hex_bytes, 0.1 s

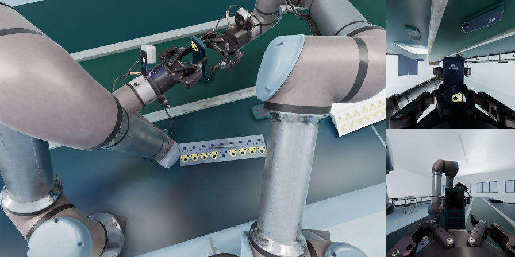R 11 546 462, -77 0 -63, -63 0 77, 87. L -4 504 450, 77 0 63, -63 0 77, 57. Camera 748, -3 92 39, 100 3 0

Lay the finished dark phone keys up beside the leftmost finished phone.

800800800800800800002800800800800800800C07
